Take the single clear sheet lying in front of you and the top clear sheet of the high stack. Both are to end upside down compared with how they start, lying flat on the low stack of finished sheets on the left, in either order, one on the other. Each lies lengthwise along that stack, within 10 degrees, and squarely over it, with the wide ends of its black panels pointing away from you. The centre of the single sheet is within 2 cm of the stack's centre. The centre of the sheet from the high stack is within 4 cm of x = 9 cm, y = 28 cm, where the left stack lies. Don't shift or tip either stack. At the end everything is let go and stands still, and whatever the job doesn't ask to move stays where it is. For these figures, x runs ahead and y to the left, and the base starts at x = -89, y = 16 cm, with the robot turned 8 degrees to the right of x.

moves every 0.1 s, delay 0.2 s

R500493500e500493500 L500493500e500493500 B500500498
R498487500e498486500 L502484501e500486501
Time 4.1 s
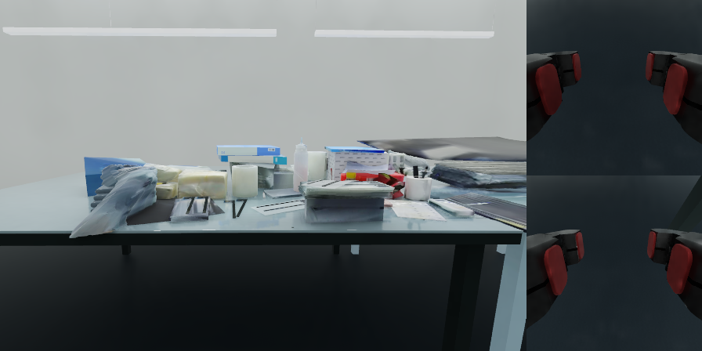C510 R605699395502568574600501497106e612642247 L397718397499567574600502500106e392643247 E500510

R498483500e498483499 L502481501e500482501
R499483500e499482500 L501481501e500482501
R499483499e499482499 L501481501e501482501
R499482499e499482499 L501481501e501482501
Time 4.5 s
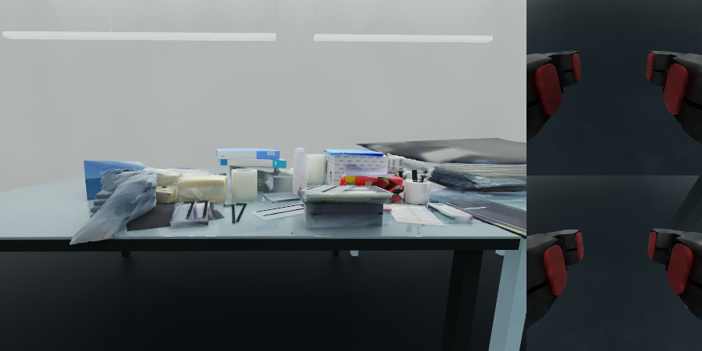C509 R604700392502568574600501497106e610644244 L396720395499568574600502500106e390645245 E500510

R498482500e499482500 L501481501e500482501
R498483500e499482500 L501481501e500482501
R499483500e499482500 L501480501e500482501
R499483500e499482500 L501481501e500482501
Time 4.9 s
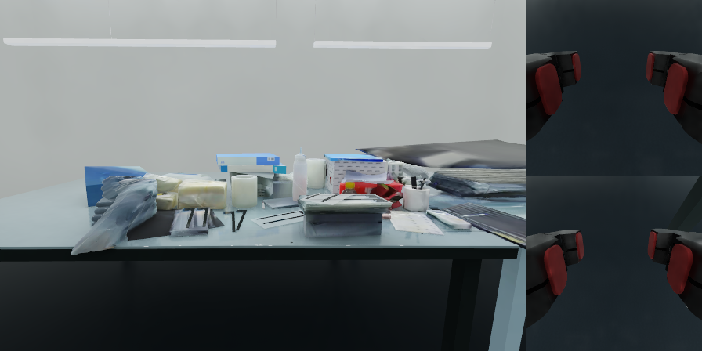C509 R601695395502568574600501496106e606640247 L393715399499568574600502499106e386641249 E500510

R499482499e499482500 L501481501e500482501
R499482499e499482499 L501481501e501482501
R499483500e499482500 L501481501e501482501
R499483500e499482500 L501480501e500482501
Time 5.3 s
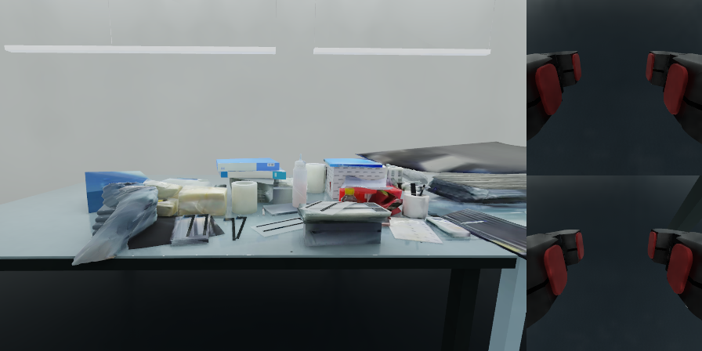C509 R604699395502568574600501497106e610643247 L396719398499568574600502500106e390645248 E500510

R499483500e499483500 L501480501e500482501
R499482500e499482500 L501481501e500482501
R499482500e499482500 L501481501e500482501
R498483499e499482499 L501481501e500482501
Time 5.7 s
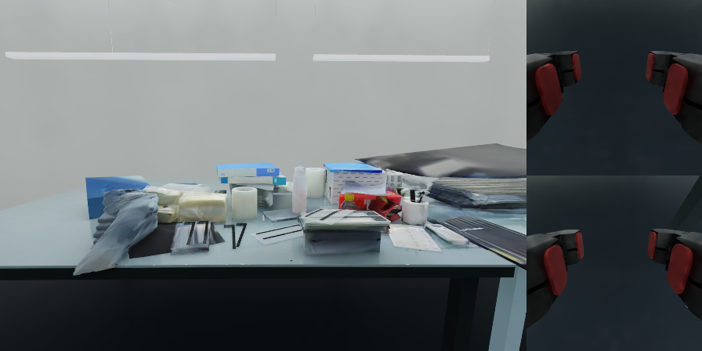C509 R609697396501568574600501498106e616641248 L401717397498568574600502501106e396643247 E500510

R499483499e500482499 L501481501e501482501
R500482500e500482500 L501481501e501482501
R500482500e499482500 L501481501e500482501
R499482500e499482500 L501481501e500482501
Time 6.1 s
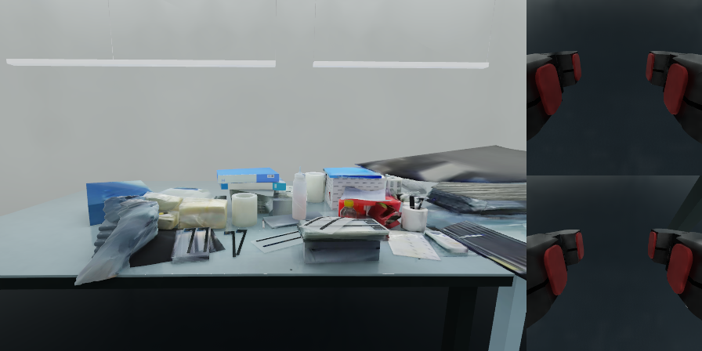C509 R600698394502568574600501497106e607642246 L392718397499568574600502500106e387644247 E500510

R499482500e500482500 L501481501e500482501
R500482500e500482500 L501480501e500482501
R501482500e500482500 L501480501e501482501
R499482500e500482500 L501481501e501482501
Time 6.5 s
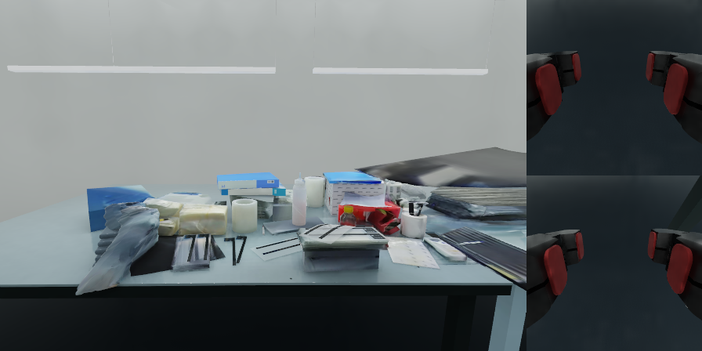C509 R605699391503568574600501495106e610643244 L398718398500567574600502498106e390644248 E500510

R499482500e499482500 L501482501e500482501
R500482500e499482500 L500482501e500482500
R500482500e500482500 L500481501e500482500
R500482500e500482500 L501481500e500482500
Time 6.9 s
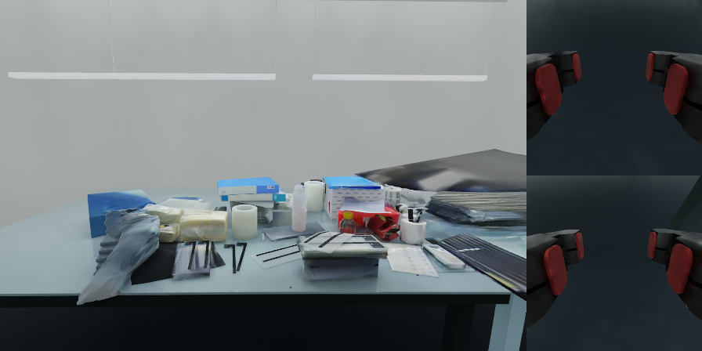C508 R606697397502568574600501497106e612642250 L398717401499568574600502500106e392643250 E500510

R499483500e500482500 L501481500e500482500
R499482500e500482500 L501481500e500482500
R500482500e499482500 L500482501e500482501
R500482500e499482500 L500482501e500482501
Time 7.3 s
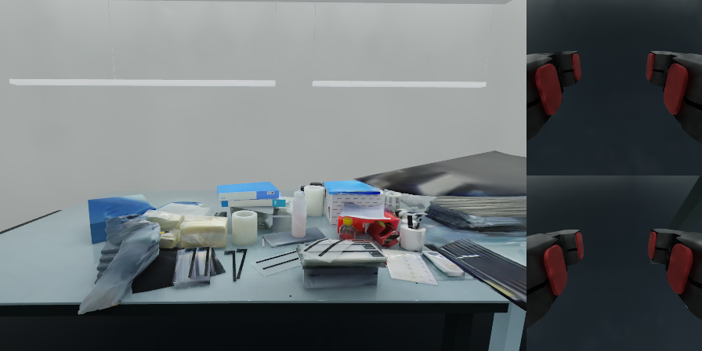C509 R605696395502568574600501496106e611640247 L397715399499568574600502499106e391641249 E500510

R499482500e500482500 L501481501e500482500
R499483500e500482500 L501481501e501482500
R500483500e500482500 L500481501e501482500
R500482500e500482500 L500481500e500482500
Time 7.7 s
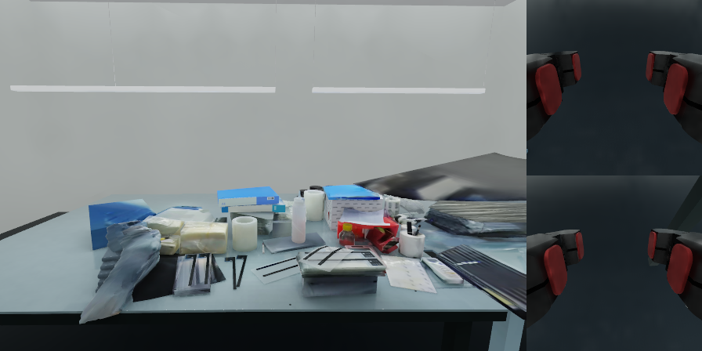C509 R603698399502568574600501496106e609642252 L396718404499567574600502499106e389644254 E500510

R499482500e499482500 L501481500e500482500
R499482500e499482500 L501481500e500482500
R500482500e500482500 L500482501e500482500
R500482500e500482500 L500482501e500482501
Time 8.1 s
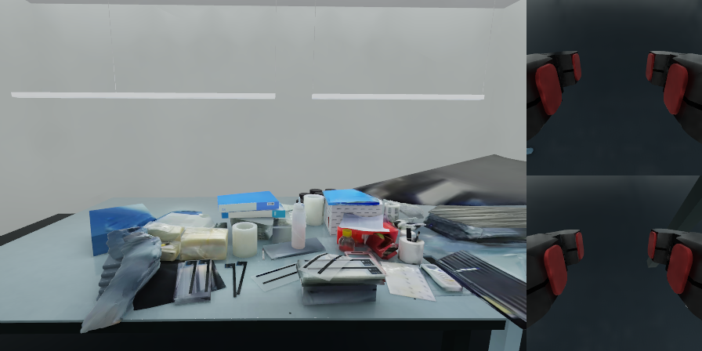C509 R607698395501568574600501497106e614642247 L399717397499567574600502500106e394643247 E500510

R499482500e500482500 L501481501e500482500
R499482500e500482500 L501481500e500482500
R500482500e499482500 L500481500e500482500
R500482500e499483500 L500482501e500482500
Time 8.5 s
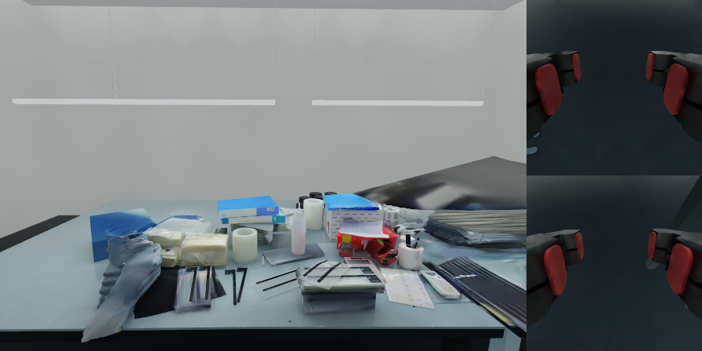C509 R600697395502568574600501497106e607641248 L393717399499567574600502500106e387643249 E500510

R499482500e500482500 L501482501e500482501
R500483500e500482500 L501481500e500482500
R500483500e500482499 L501481500e501482500
R500482499e500482500 L501481501e501482500
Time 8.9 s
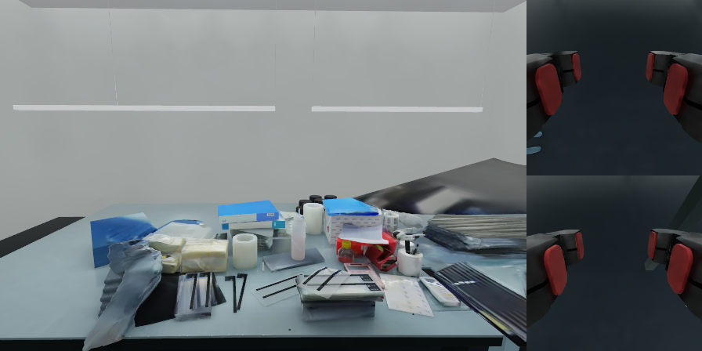C509 R605698393501568574600501497106e612641246 L397717396498567574600502501106e392643245 E500510

R499482500e499482500 L500481501e500482501
R499483500e499482500 L500481500e500482500
R500482500e500482500 L501482500e500482500
R500482500e500482500 L501482501e500482501
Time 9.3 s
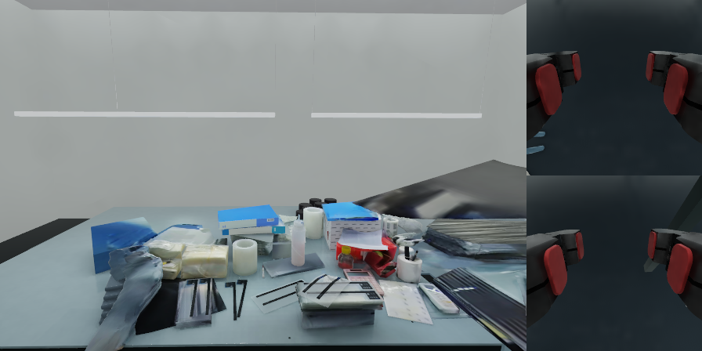C510 R602699393502568574600501497106e609643245 L395718396499567574600502500106e389644246 E500510

R500482500e500482500 L500481501e500482501
R500482500e500482500 L501481501e500482500
R499482500e499482500 L501482500e500482500
R499488500e499488500 L501488500e500488500
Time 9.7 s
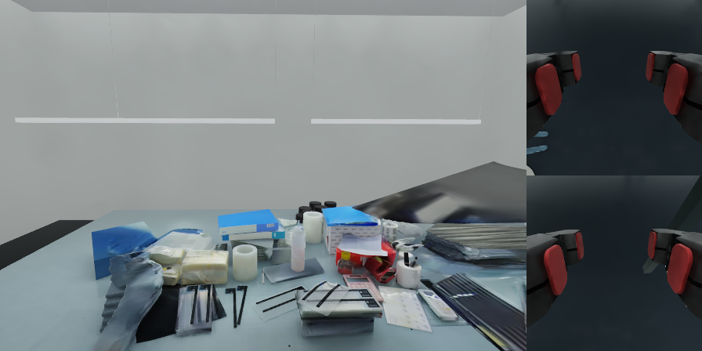C509 R604696395502568574600501497106e611640247 L396715397499567574600502500106e391642247 E500510

R500496500e500495500 L500494501e500495500
R500500500e500499499 L500498501e501499501
Re500499499 Le501499500
Re499499499 Le500499500
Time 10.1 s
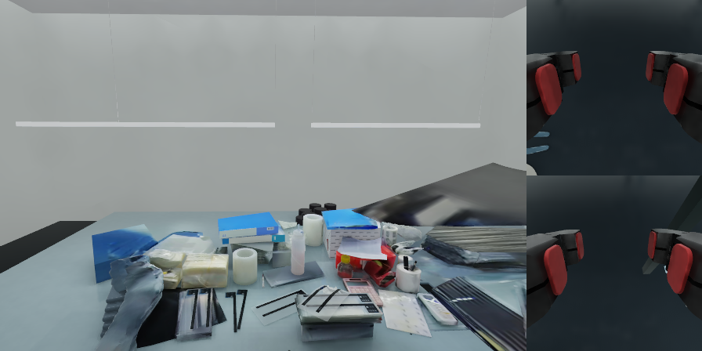C509 R604698393502568574600501497106e611642246 L396718396499567574600502500106e391644246 E500510

Re499499499 Le500499500
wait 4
R500492499e500493500 L500492500e500493500
R500485500e500486500 L500486500e500486500
R500482500e500482500 L501482500e500482500
R500482500e500482500 L500482500e500482500
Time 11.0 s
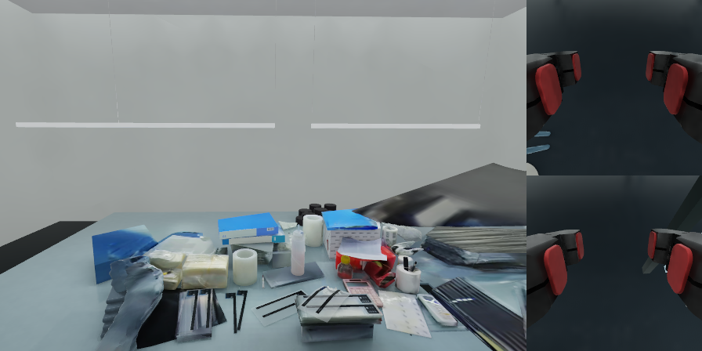C509 R604697393502568573600501497106e611641246 L396716396499568574600502500106e391642246 E500510

R500482500e500482500 L500482500e500482500
R500482500e500482500 L500482500e500482500
R500482500e500482500 L500482500e500482500
R500482500e500482500 L500482500e500482500
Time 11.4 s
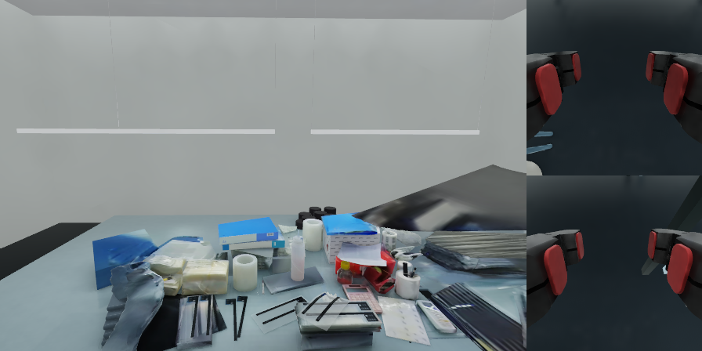C508 R603696396501568574600501498106e611640248 L395716397498568574600502501106e391642247 E500510

R500482500e500482500 L500482500e500482500
R500482500e500482500 L500482500e500482500
R500482500e500482500 L500482500e500482500
R499482500e500482500 L500482500e500482500
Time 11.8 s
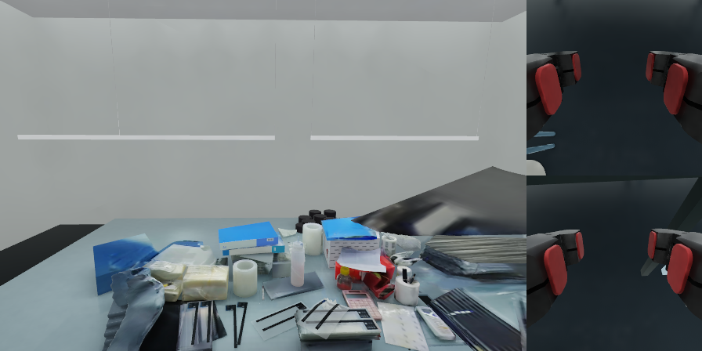C509 R607701394501568574600501497106e614645247 L399720396498568574600502501106e394646246 E500510

R500482500e500482500 L500482500e500482500
R500482500e500482500 L500482500e500482500
R500482500e500482500 L500482500e500482500
R500482500e500482500 L500482500e501482500
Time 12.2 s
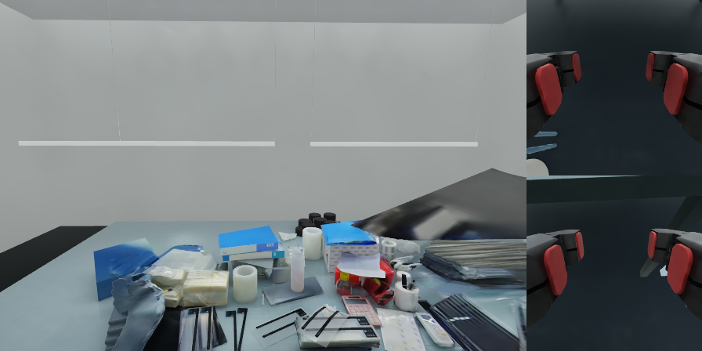C509 R604697393502568573600501497106e610641246 L396717397499568574600502500106e390643247 E500510

R500482500e500482500 L500482500e500482500
R500482500e500482500 L501482500e500482500
R500482500e500482500 L500482500e500482500
R500482500e500482500 L500482500e500482500
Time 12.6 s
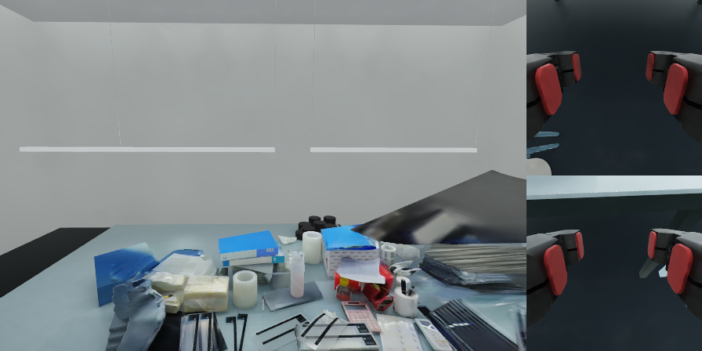C509 R604697397501568574600501498106e611642250 L396717399498568574600502501106e391643249 E500510

R500486500e500485500 L500486500e500485500
R500493500e500492500 L500493500e500492500
Re499496499 L500498500e500496500
Re499496499 Le501496499
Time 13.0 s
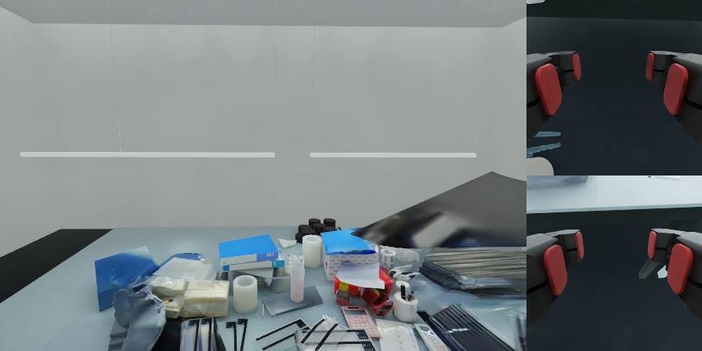C510 R603701395502568574600501497106e610646247 L396721397499567574600502500106e391648247 E500510

Re500496499 Le501496499
Re500496499 Le500496499
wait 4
R500505486497500500500 L501493491499497500500
R500510472494500500500 L502486482498495499500
R500514466492500500500e521496493 L505476471497491498500
R501514466492499500500e528494494 L505469463495487498500
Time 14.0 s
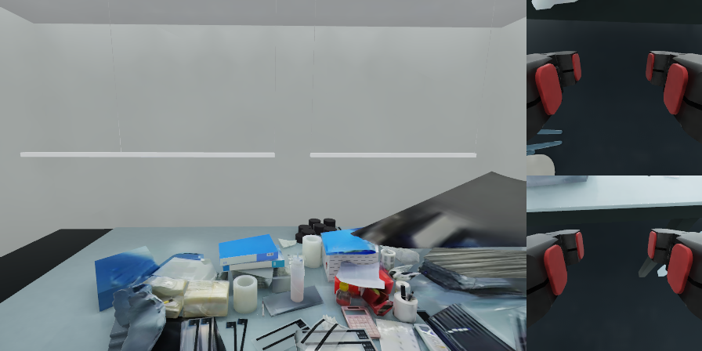C510 R603703390502570571600501497106e612646246 L396717394497568573600501504106e396648246 E500510

R502513467492499499500 L506465469494485498500
R501513467492500500500 L505465477493484497500e527496525
R499512467493500500500e521494494 L505466483493484496500e517493540
R499513467493499500500e526492495 L503466487492484496500
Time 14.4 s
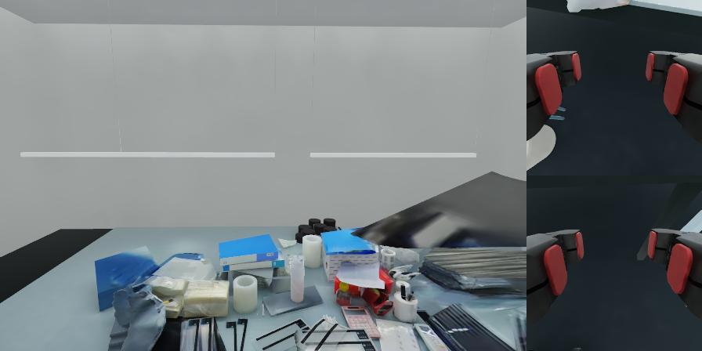C510 R603708376501578562600500497106e619645243 L400704381485575565597499524106e410647248 E500510

R502514466492499499500 L505468490492484494500
R501513467492500500500 L507468493493485493500e516479553
R500513467493500500500 L506470492492485493500e506476554
R500513467493500500500e514494495 L504469493493486494500
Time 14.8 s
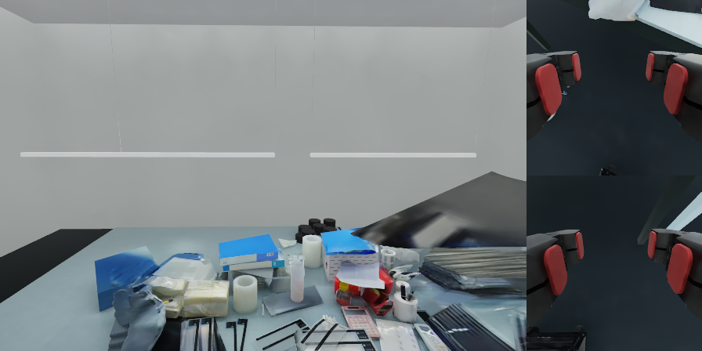C510 R603713364501584555600500498106e625643241 L401692378478582553590496543106e419642264 E500510

R500513467492500500500e516493497 L506468494494486493500
R501513467492499500500 L506469494494485492500e503467545
R500513467493499500500 L506469495494485491500e496466543
R500513466493500500500 L505469495495485492500
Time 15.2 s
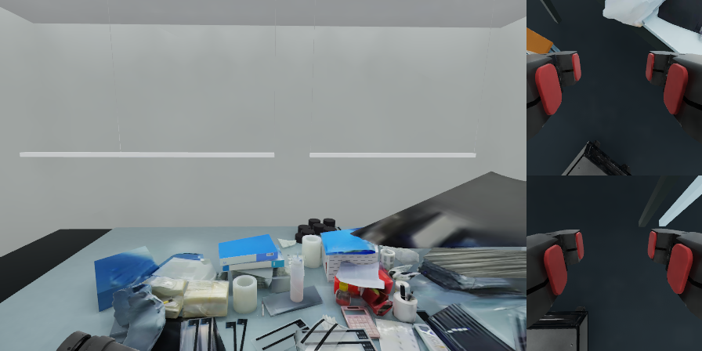C510 R603719350501589545600500498106e628642239 L403680374477589539578493562106e423631284 E500510

R500513466492500500500 L506469495495486492500
R500513467492499500500e506497497 L506469494496486491500e496465530
R500513467492499500500e507496496 L506469495497485490500
R501513466492500500500 L505470495497485490500
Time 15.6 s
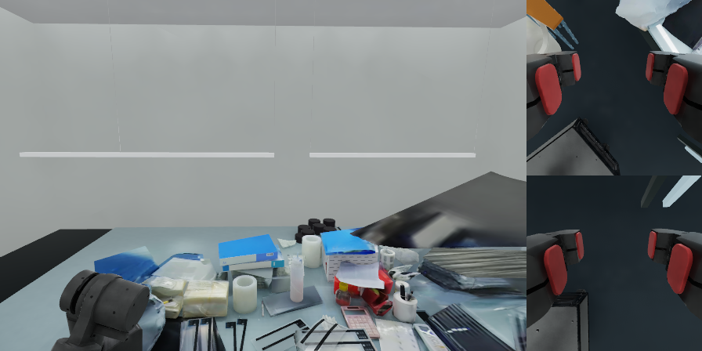C510 R603724336500594535600500499106e629641236 L405668372481594527561490578106e423616299 E500510

R500512467493500500500 L505470496497486490500
R500512467493500500500 L506471497498486490500e489469519
R500513467492500500500 L504477498499488492500e486478514
R500513467492499500500 L502483499499492494500
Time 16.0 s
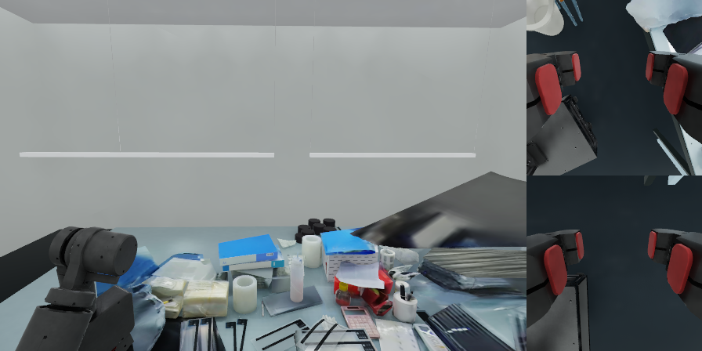C510 R603730321500597524600500500106e631640234 L408655370492598519538485591106e422602308 E500510

R499507481496499500500 L502491499500496497500
R500502494 L501496500
hold
hold
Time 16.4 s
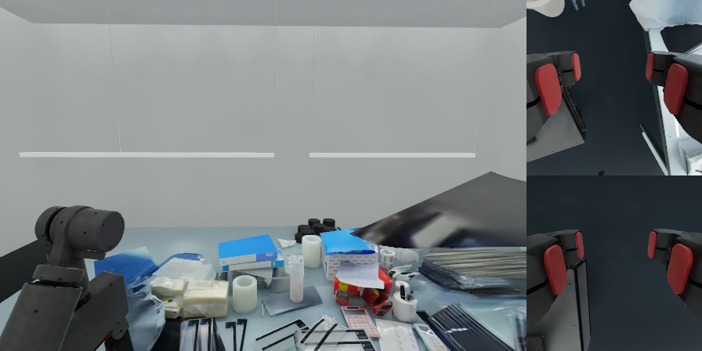C510 R602734312500599517600500500106e631640232 L409650369495598518531484594106e419597311 E500510

hold
B503495495
B505491491
B508487487
B510484485
B511483484
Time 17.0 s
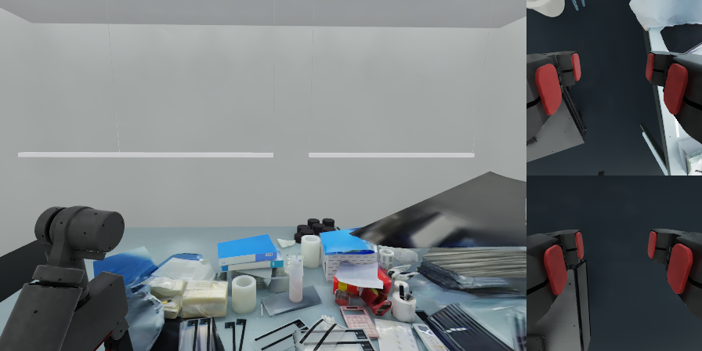C510 R603734312500599517600500500106e631640232 L409650370495598518531484594106e420597312 E500510

B511482483
B511482483
B511482482
B511482482
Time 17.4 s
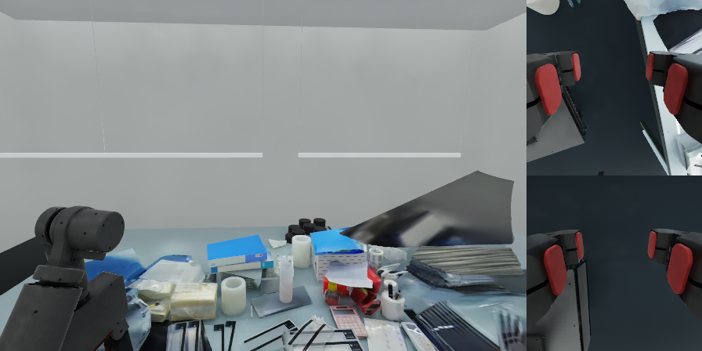C509 R604729313500599517600500500106e633636233 L411646370495598518531484594106e421593312 E500510

B511483482
B511483482
B511483482
B511483482
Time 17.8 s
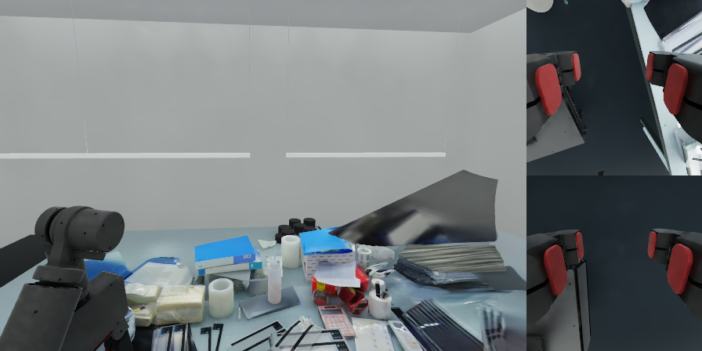C509 R606730312500599517600500500106e633637232 L412647371495598518531484594106e423594313 E500510

B511482482
B511482483
B511482483
B511483483
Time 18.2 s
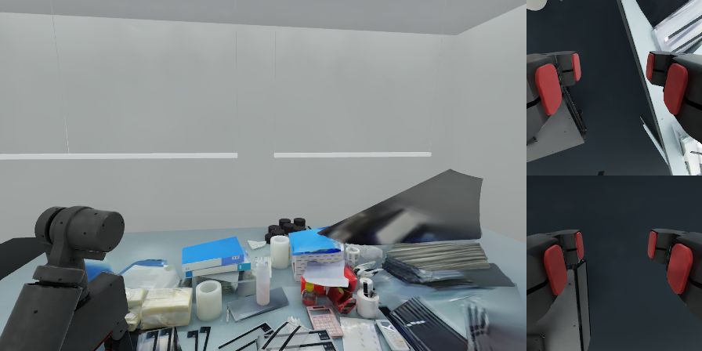C509 R605734313500599517600500500106e633641232 L411651370495598518531484594106e422598312 E500510

B511483482
B511483482
B511483482
B511482482
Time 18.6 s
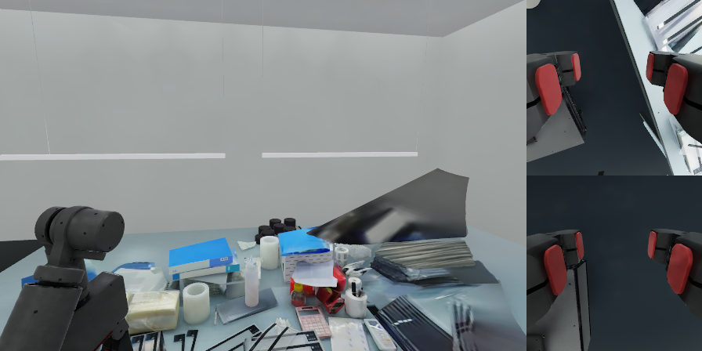C509 R606731312500599517600500499106e634637231 L413647371495598518532484593106e423594313 E500510

B511482482
B511482482
B511483482
B511483483
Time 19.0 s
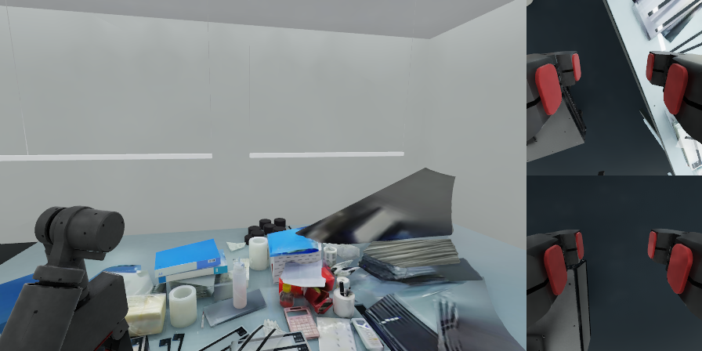C509 R603728313500599517600500500106e631634233 L410645371495598518531484594106e420592312 E500510

B511483483
B511483482
B511483482
B511483482
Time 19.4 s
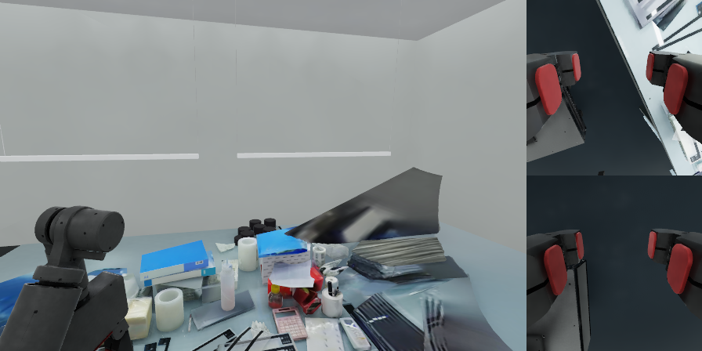C509 R604726309500599517600500500106e632633228 L411643367495598518531484594106e421590309 E500510

B511483482
B511483482
B511483483
B511482483
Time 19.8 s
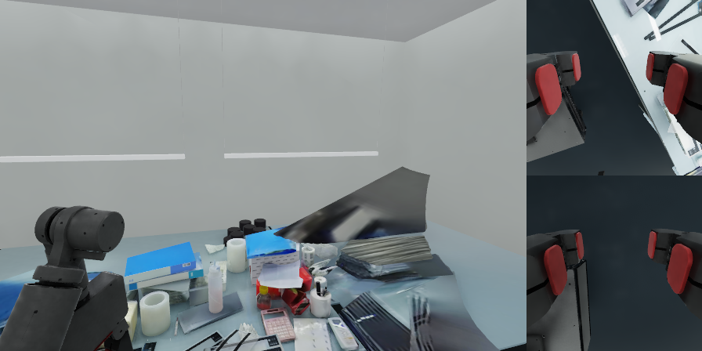C509 R605730313500599517600500499106e632637232 L412647373495598518532484593106e421594315 E500510

B511482482
B511482482
B511483482
B511483482
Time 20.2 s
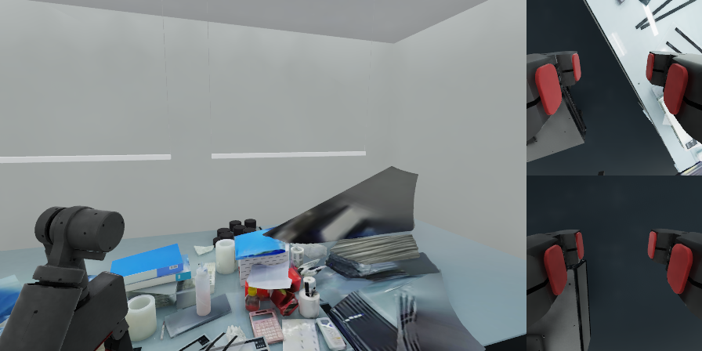C509 R601728311500599517600500500106e629635231 L407645369495598518531484594106e418592311 E500510

B511483482
B511483483
B511483483
B511483483
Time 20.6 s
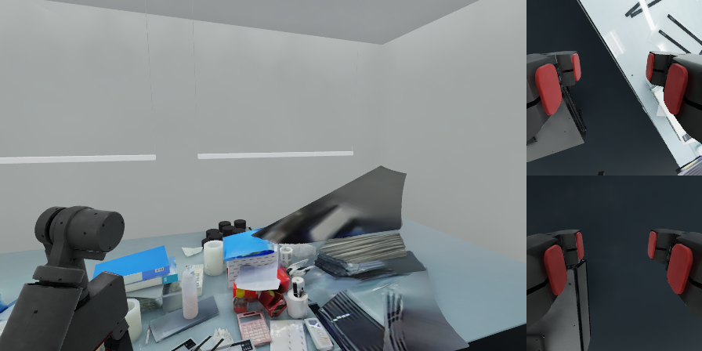C509 R603730312500599517600500499106e631636232 L410647371495598518532484593106e420594313 E500510

B511483482
B511483482
B512483482
B512483482
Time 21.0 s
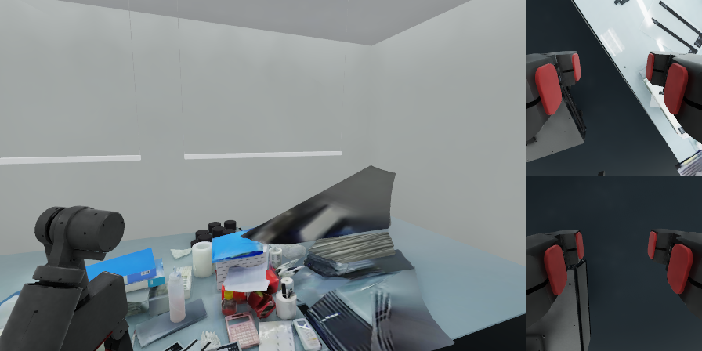C509 R608729311500599517600500499106e636636230 L415646370495598518532484593106e425593312 E500510

B512483482
B511483482
B511483482
B511483482
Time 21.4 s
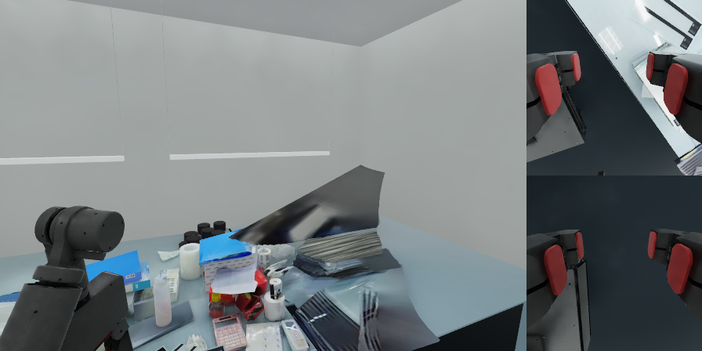C509 R605730314500599517600500500106e633636234 L412646373495598518532484593106e422593315 E500510

B511483483
B511483483
B511483482
B511483482
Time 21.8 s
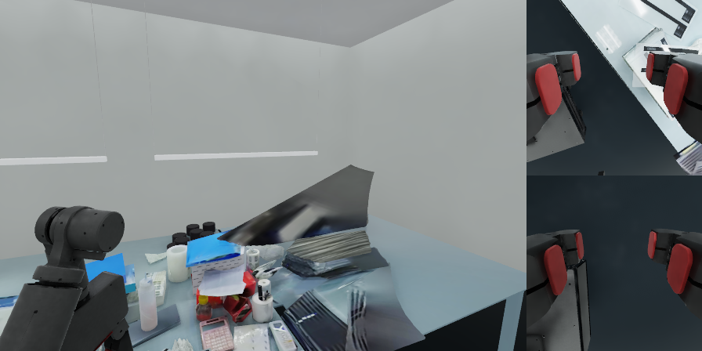C509 R606730312500599517600500500106e634637231 L412647370495598518531484594106e423594311 E500510

B511483482
B511483482
B512483482
B512483482
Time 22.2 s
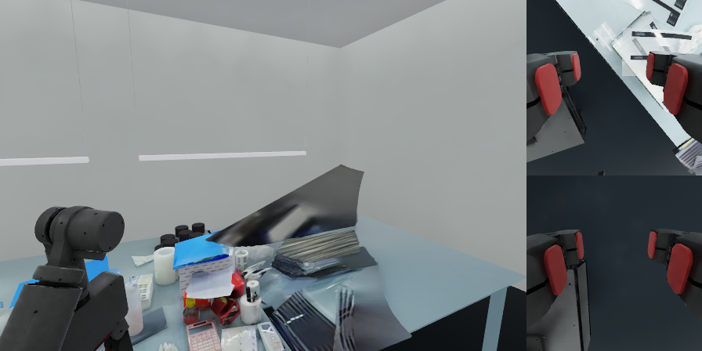C509 R606731312500599517600500500106e634638232 L412648369495598518531484594106e423595311 E500510

B509487487
B507492491
B504496495
hold
